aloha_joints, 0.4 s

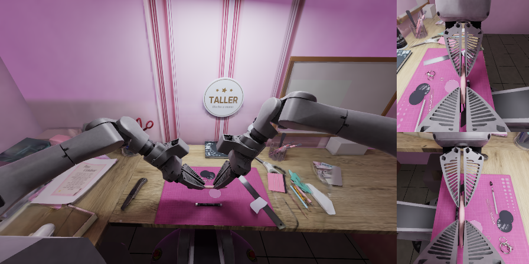R joints -23 -57 -68 -121 27 -54 58, 186 -40 102, -1 47 -88, 100 2 0, 9. L joints 53 57 40 -116 -24 37 -61, 185 19 101, 1 -71 -71, -100 -1 0, 10. Base. Camera -239 26 584, 86 1 -51, 1 -100 0
[0.925, 0.987, 0.702, -2.024, -0.419, 0.637, -1.066, 0.08, -0.406, -0.989, -1.183, -2.112, 0.463, -0.935, 1.013, 0.08, 0.000, 0.000, 0.000]

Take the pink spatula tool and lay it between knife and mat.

[0.926, 0.988, 0.702, -2.025, -0.419, 0.637, -1.066, 0.00, -0.378, -1.009, -1.177, -2.122, 0.464, -0.936, 1.052, 0.47, 0.000, 0.000, 0.000]
